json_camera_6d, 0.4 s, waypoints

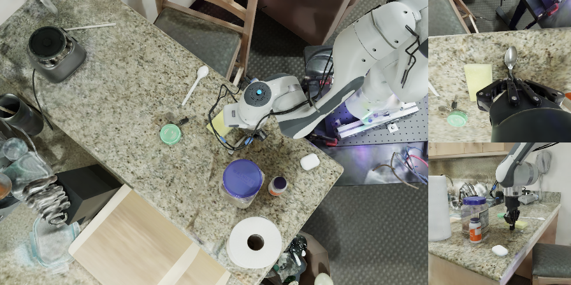R 115 -33 1445, 1 26 96, 73 66 -19, 5. Camera 1401, 0 -27 -96
{"arm": {"position": [0.115, -0.033, 1.445], "rotation": [0.686, -0.703, 0.189, 0.728, 0.660, -0.185], "gripper": 0.005}}

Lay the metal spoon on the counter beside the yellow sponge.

{"arm": {"position": [0.114, -0.032, 1.444], "rotation": [0.685, -0.703, 0.190, 0.729, 0.659, -0.186], "gripper": 0.003}}
